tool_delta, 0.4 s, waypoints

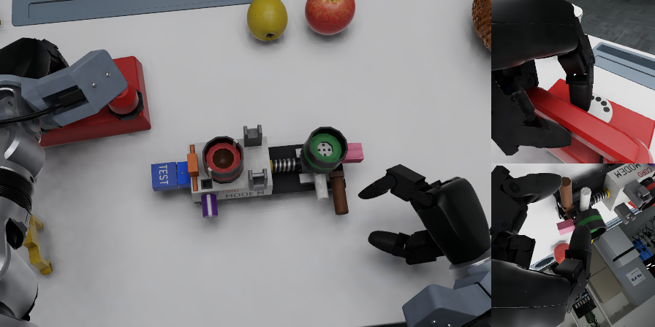R 149 687 184, -76 61 24, -26 -61 74, 46, tips 3 55 130, 1 110 124, -41 42 60. L -219 692 338, 31 95 4, 18 -2 -98, 23, tips 6 -68 119, 2 -105 125, -40 -49 61. Camera 776, 0 94 34, 100 0 0

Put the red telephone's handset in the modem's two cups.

R500499500500500500504t500502500i500498500m500500500 L539527460500502499483t500500500m500500500
